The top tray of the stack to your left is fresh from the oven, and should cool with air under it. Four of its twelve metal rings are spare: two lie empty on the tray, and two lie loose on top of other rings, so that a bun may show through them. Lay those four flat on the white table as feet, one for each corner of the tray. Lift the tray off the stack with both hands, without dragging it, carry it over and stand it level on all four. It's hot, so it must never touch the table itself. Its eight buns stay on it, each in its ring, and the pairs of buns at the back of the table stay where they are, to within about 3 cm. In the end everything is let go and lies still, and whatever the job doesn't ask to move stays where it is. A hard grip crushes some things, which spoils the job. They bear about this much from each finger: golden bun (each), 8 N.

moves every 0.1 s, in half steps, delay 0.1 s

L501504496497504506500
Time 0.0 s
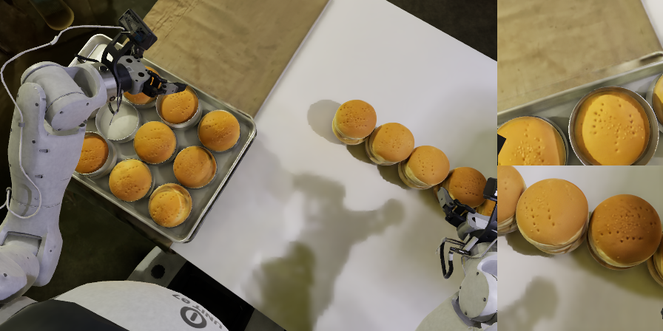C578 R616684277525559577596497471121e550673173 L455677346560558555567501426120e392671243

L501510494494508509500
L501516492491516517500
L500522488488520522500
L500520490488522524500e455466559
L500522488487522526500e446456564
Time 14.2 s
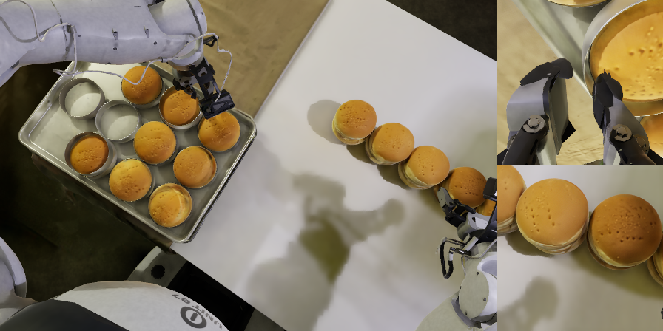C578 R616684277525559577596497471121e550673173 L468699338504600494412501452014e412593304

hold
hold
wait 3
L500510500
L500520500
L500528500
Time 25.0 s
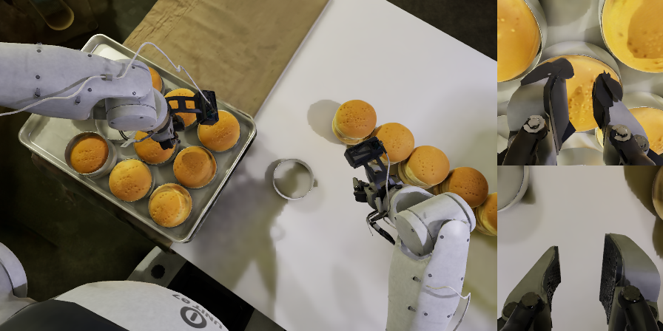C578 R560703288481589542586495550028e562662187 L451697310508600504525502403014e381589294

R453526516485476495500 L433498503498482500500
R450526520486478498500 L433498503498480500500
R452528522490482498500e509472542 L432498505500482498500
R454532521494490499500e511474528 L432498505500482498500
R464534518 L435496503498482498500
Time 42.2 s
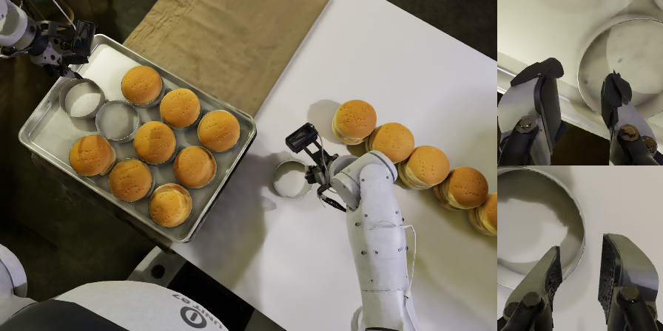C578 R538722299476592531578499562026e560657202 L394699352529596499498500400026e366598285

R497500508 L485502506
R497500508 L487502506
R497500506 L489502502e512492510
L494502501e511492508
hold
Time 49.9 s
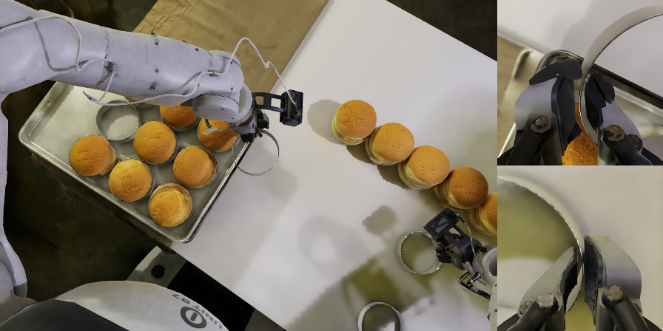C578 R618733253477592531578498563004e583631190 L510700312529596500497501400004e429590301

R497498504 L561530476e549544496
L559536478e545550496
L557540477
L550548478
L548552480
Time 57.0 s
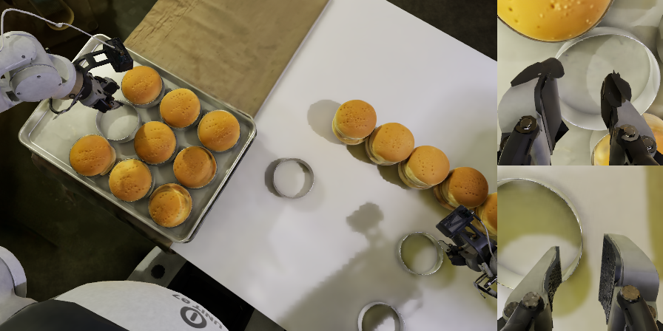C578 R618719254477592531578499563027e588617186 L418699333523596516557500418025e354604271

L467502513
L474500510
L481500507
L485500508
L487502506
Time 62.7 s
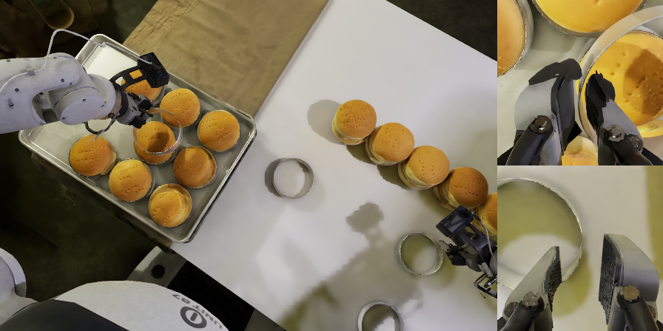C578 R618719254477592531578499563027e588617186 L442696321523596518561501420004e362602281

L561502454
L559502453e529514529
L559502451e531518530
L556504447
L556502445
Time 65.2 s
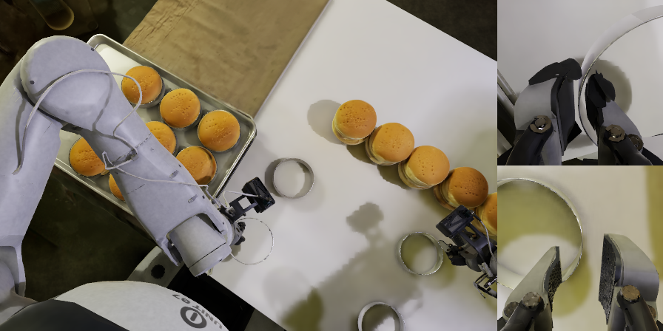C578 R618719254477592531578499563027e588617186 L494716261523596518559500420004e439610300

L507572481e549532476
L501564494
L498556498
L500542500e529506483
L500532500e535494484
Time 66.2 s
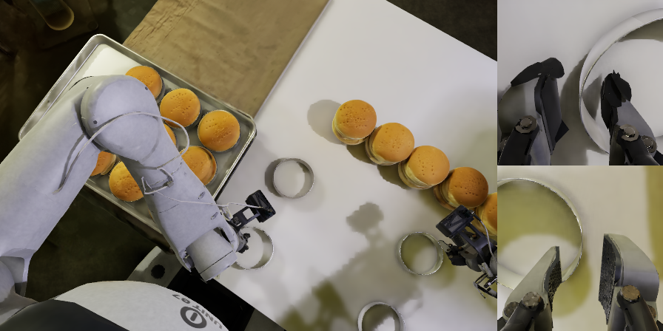C578 R618719254477592531578499563027e588617186 L495733258522596517560500420025e450615295

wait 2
L502486500
L500472500
L500450500
L500436500e512430500
L502444500e521428494
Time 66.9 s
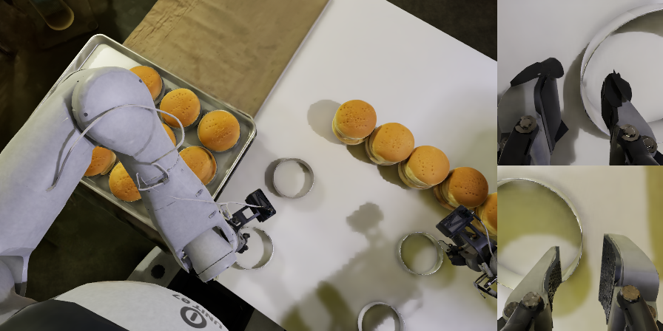C578 R618719254477592531578499563027e588617186 L495725258522596516560500420025e450610295

L504456503
L500478502
L500492500e505486497
Le507492497
hold
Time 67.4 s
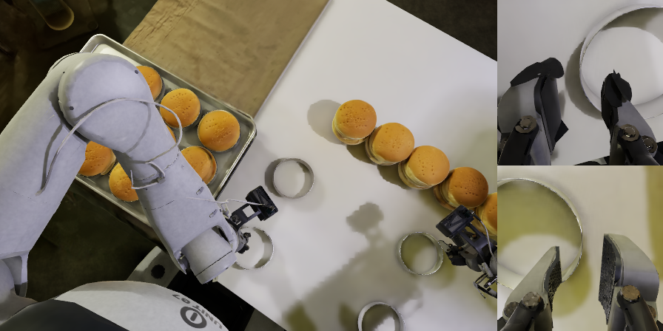C578 R618719254477592531578499563027e588617186 L495719258523596517559500420025e451601295

hold
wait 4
R489498502500504502500 L493490507500498498500
R481498507500506502500 L487478514
R465494514499508504500 L475464526498496498500e481442505
R454492519499512504500 L468454533499496496500e473428504
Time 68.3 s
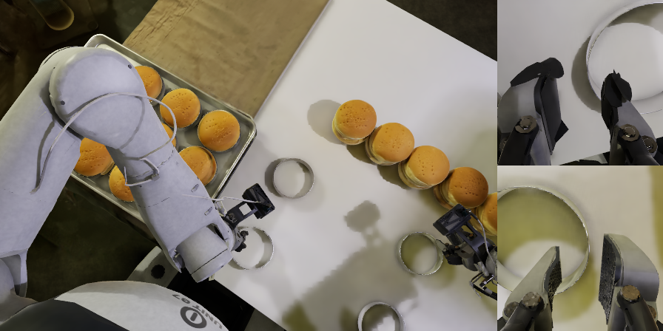C578 R614719255477592531581501559027e588616185 L493716260524596516561498421025e448596296

R446490521501512506500 L464448543501496496500
R444490519499512506500 L463448540500494498500
R444490519499514506500 L461452540499494496500
R444490521499514506500 L459456540499494496500
R444490519499514506500 L452464545498494498500e435448501
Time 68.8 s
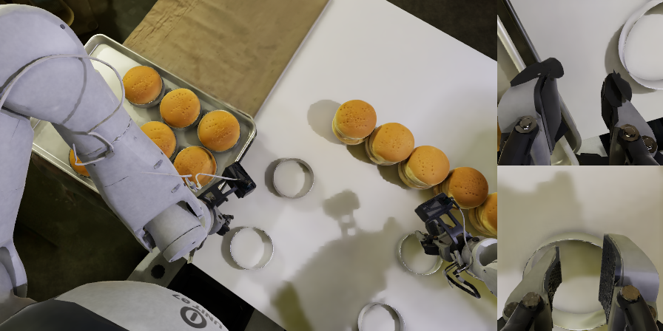C578 R601718259477592533588505548027e589612182 L483704270526595516564496423025e436581297

R444490521499512506500 L454468545499494496500
R444490521499512506500 L449478548501492496500
R444490521499514506500 L445484547499492496500
R442490520499514506500 L441492547498494498500
R444490519499514506500 L441496549500494498500
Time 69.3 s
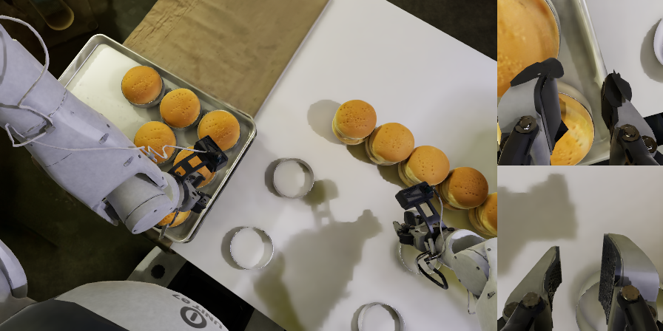C578 R587716264477591535593510535027e589610181 L471698281529594516567492426025e419572297

R444490519499512506500 L441500547498492498500e428488494
R444490521499512504500 L441500547498492498500e426490492
R442490520499514504500e500510500 L442500545498492498500
R440490520499512506500e500512500 L441500547498492498500
R440494518499514508500 L439502548499492496500
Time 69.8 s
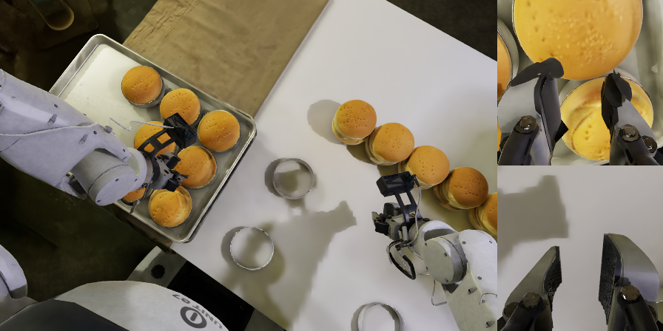C578 R574713269478590537596514523027e589610182 L456698291531594516570488430025e404568294

R442496519499514506500 L439502548501494496500
R440494518499512506500 L435502546500494498500
R440492518499512506500 L437500546500492498500
R440492520499512506500 L435500546500492498500e459492481
R440492520499512506500 L436500544498494498500e461494481
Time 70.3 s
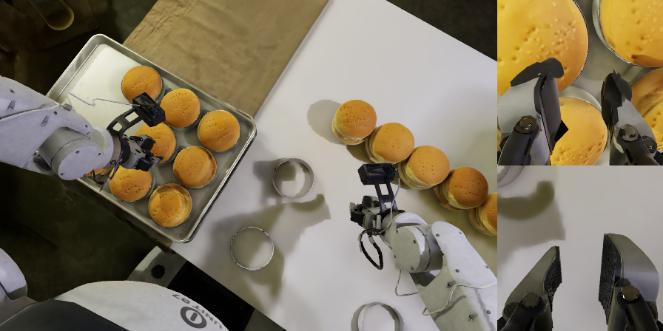C578 R560712274479590538598519509027e588612184 L442699301534593516573485433025e395565290

R440494518499514506500e495520515 L436502544498492498500
R440494518499514506500e495522515 L436502544500492498500
R438494518499512508500 L434502540500494498500
R440492520499512508500 L434500540500494498500
R440494520499514506500 L434500542501494496500
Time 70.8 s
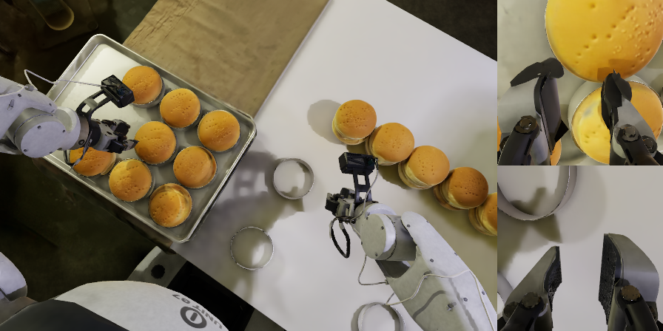C578 R547710279479589540597524496027e587615189 L426699310536592516576482437025e389564286

R440494518499514506500 L434502542501494496500
R438494518499512506500 L430502539498492498500
R440492518499512506500 L433502537498494498500
R438492518499512506500 L431502535500494498500
R440494518499514506500e484534524 L431502535500494498500
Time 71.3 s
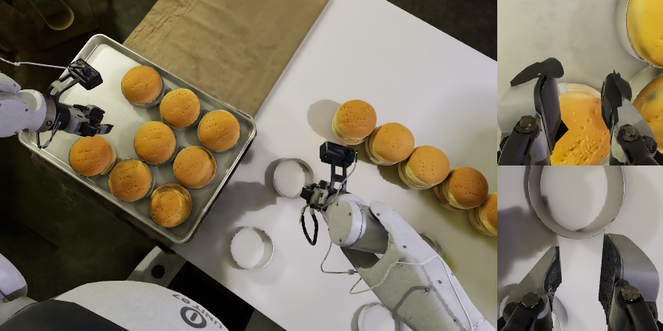C578 R533708283481589542594528483027e584620196 L410699319538591517578478441025e384566285

R440494518497514508500e482538523 L431502533500494498500
R438494518497512508500 L430502533500494498500
R440492520499512506500 L430502531498494498500e489518506
R440494518499514506500 L428502532498494498500e491520507
R440494518499514506500 L426504530
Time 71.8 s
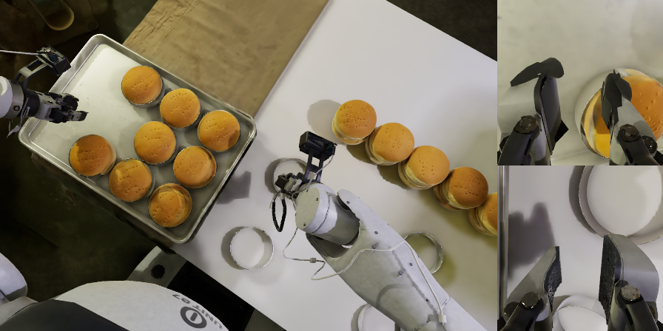C578 R519706288482589542590532470027e579627203 L394699327541590518580474445025e380570285

R440494518499514508500 L426504528498494500500
R442494519499514508500 L429504526498494498500
R442494519499514506500 L427504526498494498500
R440494518499514506500e466520535 L425504524498494498500
R442494517499512506500e469500537 L431502523
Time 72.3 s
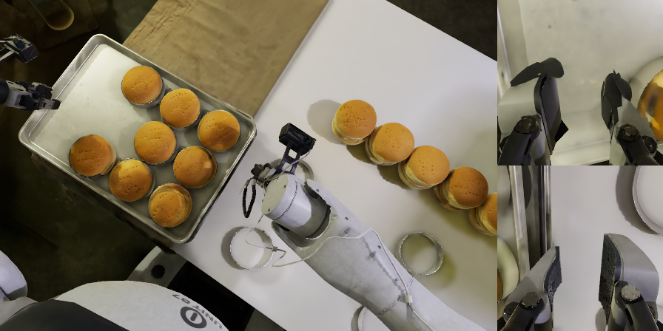C578 R504705293483588544582537457027e571634210 L376699334543588518581471450025e374577285

R468496511500508502500 L453504514
R476496510 L464502510500498500500
R478498510 L466502510
R474496508500500502500 L464502510e472520485
R483496507 L472502509500498500500e472518483
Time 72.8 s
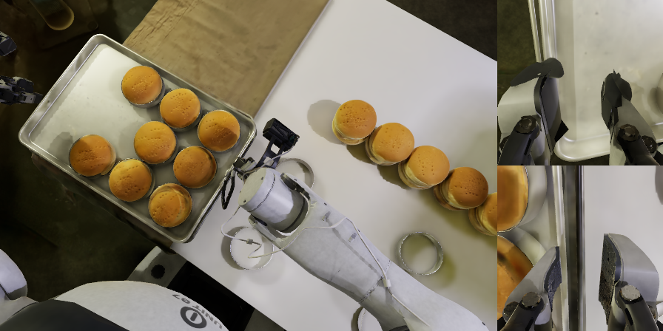C578 R498704295483588544581538455027e567633215 L367700336543589518582471451025e370582284

R487498506500502500500e490476521 L482500509
R489498506e492468523 L484500509
R493498507 L485500506
R493498507 L483500505
R489498504 L483500503e482512487
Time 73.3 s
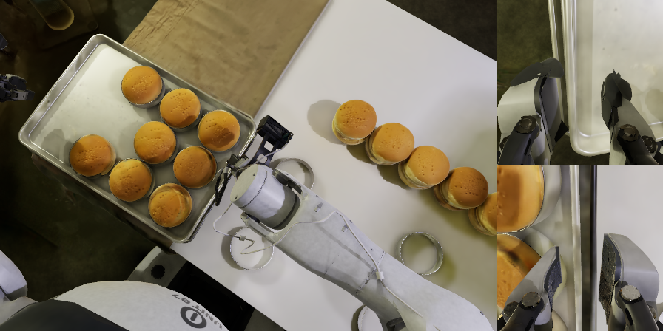C578 R495703296483588544580538454027e565629219 L364700338543588519582470451025e366585282

R491498503e493468519 L485502504e480512484
R494500501e495468517 L491500505
R503498505 L495500503
hold
hold
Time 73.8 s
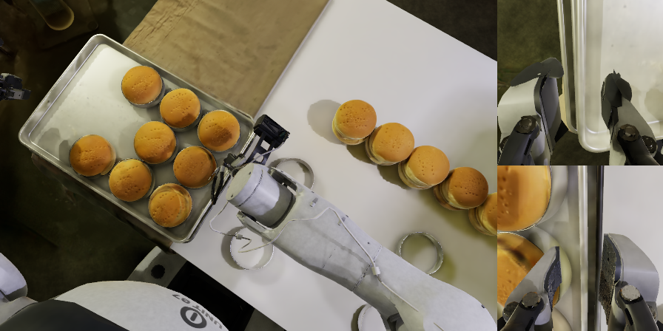C578 R493703297483588544580538454027e564626222 L362700338543588519582470451025e364588280

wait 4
R498510502 L502514498
R495522503 L507526495
R489538506498498500500e481492519 L512546490
R485548506e474490524 L516560489
R490542509 L516558489
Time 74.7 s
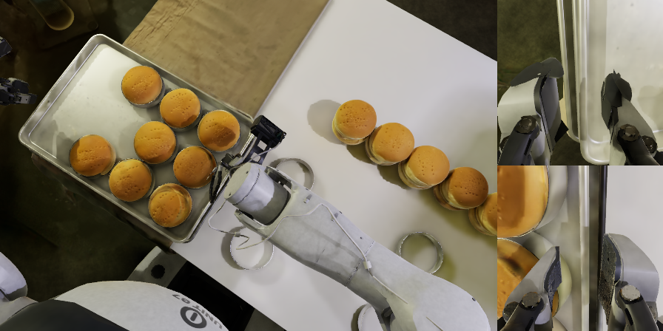C578 R491709298483588543580538454027e561626223 L363709337542589519582471451026e361592278

R491536507 L515546494
R489530504 L513534498
R490526500e484496513 L511528498
R494516501500498500474e490490510 L506514499500500500474
R502504502500498498474 L504504503500500500474
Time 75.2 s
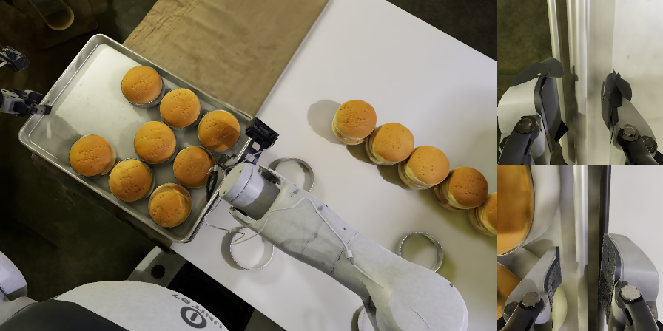C578 R489716299483589543581538454015e557627226 L366717335543588518582470451015e357601274

R502500502500500500486 L501498504500500500485
R500500500500500500494 L504498503500500498493
R500500500500500500494 L502498502500500498493
R500500500500500500494 L502498502502500498493
R500488500 L502488502
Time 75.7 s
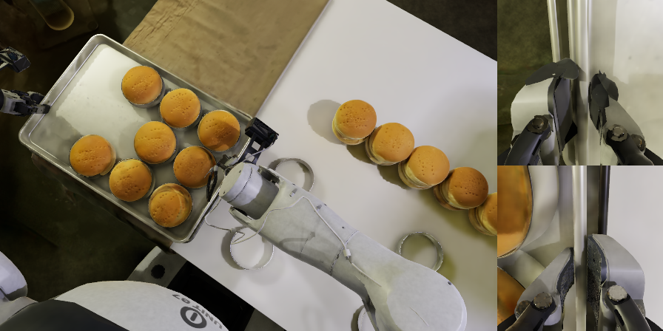C578 R489716299483589543581537455008e557625227 L366717335543588518582470451008e357600275

R500478500 L502478502
R499460504 L502464502
R499446508e507458505 L499454504
R499450508e505454507 L498460502
R500458510 L498468500
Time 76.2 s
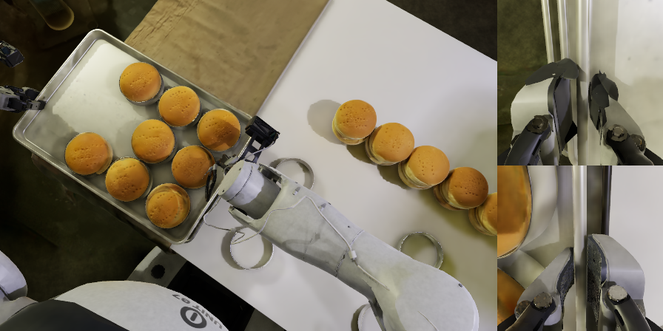C578 R489709298483589542581537454008e558622227 L366709335543588519582470451008e361593279

R499476508 L498484500
R499486508 L498492502
R499490508
R499490508 L499498504
R499490508 L501498504
R499490508 L501498504
R499492506
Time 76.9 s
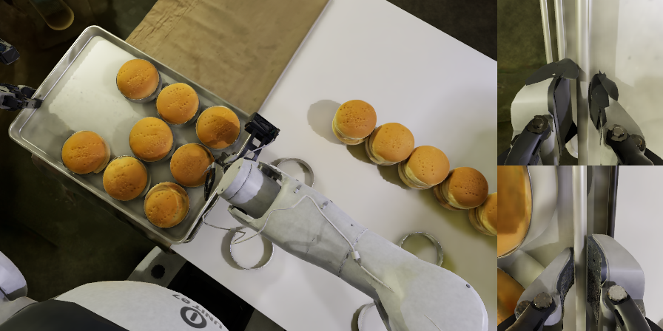C578 R489707298484589542581537454008e558618228 L366708335543588518582470451008e363590280

R499494504
R500496502
hold
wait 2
R509500495 L509498495
R518500489 L520498489
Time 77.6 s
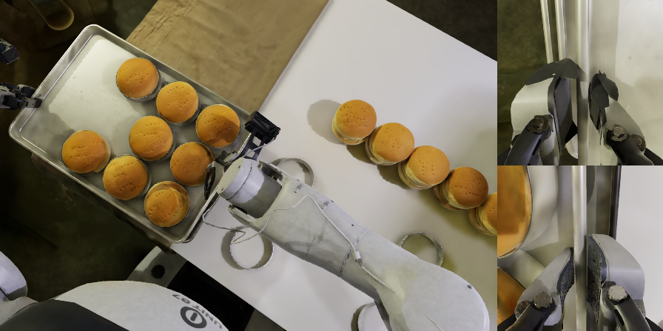C578 R490706299483589543581537455008e560617227 L366707335543588519582471451008e364589280

R536502478 L537500476
R548504470e535472475 L548502468
R559504465e540468470 L559502461
R565504462 L564500460
R566504460 L566500458
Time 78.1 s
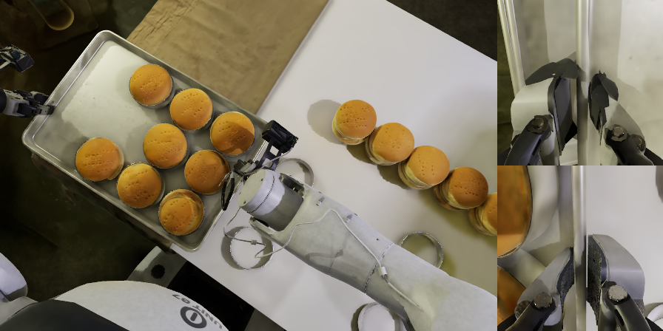C578 R501706293483588544581538455008e567613221 L378707329543588520582471451008e367582282

R564504460 L564500458
R564504460 L566500458
R566506460 L566500460e527476511
R566506460 L566500458e528478513
R564506460 L566500458
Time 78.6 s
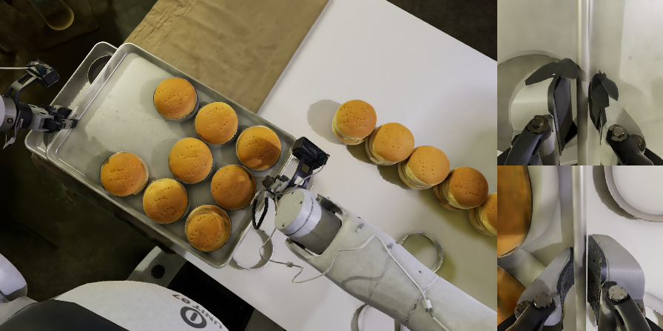C578 R517706284483588544581538455008e577609209 L393707320543588520582471451008e372576283

R564506458 L564500456
R566504458 L566500458
R566504460e531496436 L568500459
R566504460e529500436 L568498461
R564506460 L566498460e517494509
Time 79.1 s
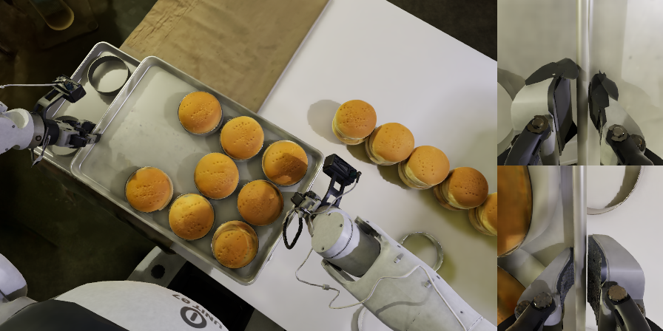C578 R532706275483588544581538456008e585606196 L409707311542589519582471451008e375574284

R564506458 L566498458e518498511
R564506458 L566500457
R564506458 L566500457
R566504458 L566500457
R566504458e511504433 L566500457
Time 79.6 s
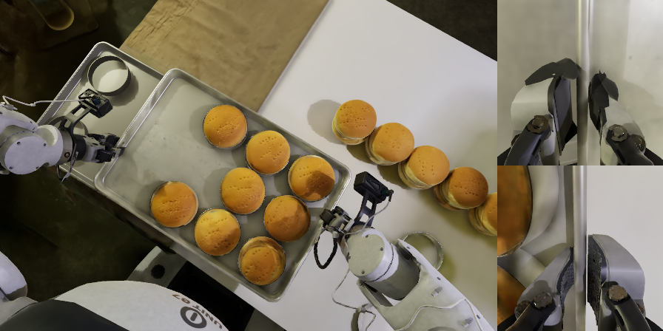C578 R548706266483588544581538456008e589604182 L424707303542588520582472451008e377574286

R566504458e509508433 L566500457
R564506460 L566500458e504522515
R564506460 L566500457e505528517
R566506458 L567500455
R566504458 L567500455
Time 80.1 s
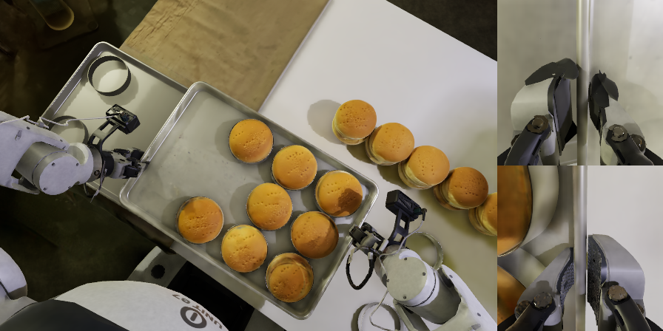C578 R563706257483588544581538456008e590604167 L440707294542589520583472451008e378580289

R566504460 L566498457
R566506460 L566498457
R566506460e495518448 L566498457
R564506458e493520448 L567500455
R564506458 L566500457
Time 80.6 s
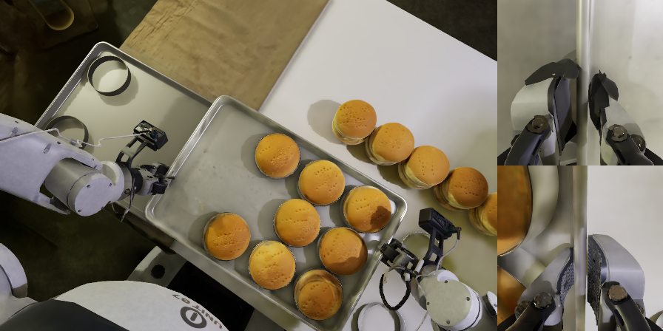C578 R579706249483588544582538456008e589606156 L455707285542588520583471452008e382591295

R564506458 L565500454
R564504460 L565498454
R564506460 L564498456
R564506460 L566498457e552548519
R564504460 L566498457e554550515
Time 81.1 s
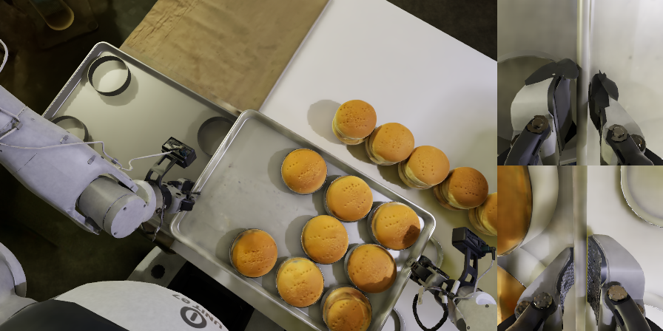C578 R594706240483588544581538456008e587608148 L471707276542589520583472451008e397600302

R564504460 L566498457
R564506460 L566498458
R564506460 L566498460
R561516462e500512498 L563508462
R557528463e503512509 L559520461
